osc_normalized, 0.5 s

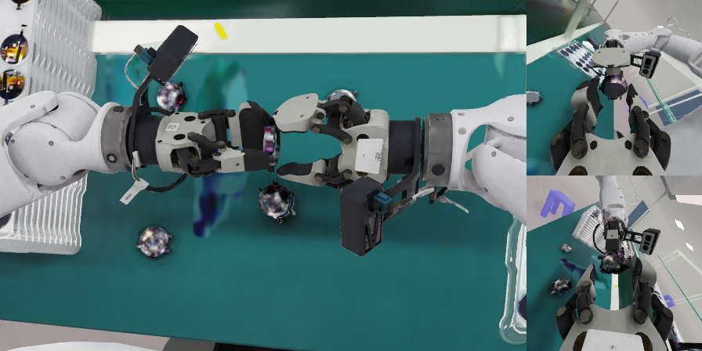R 329 -72 250, -1 100 0, 72 1 70, 65. L 326 -53 250, 0 -100 0, -70 0 72, 42. Camera 199 -178 859, 15 20 -97, 8 -98 -19

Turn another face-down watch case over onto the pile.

[-0.003, 0.015, -0.002, 0.001, -0.006, -0.003, 0.08, 0.000, 0.000, 0.000, 0.000, 0.000, 0.000, 1.00]
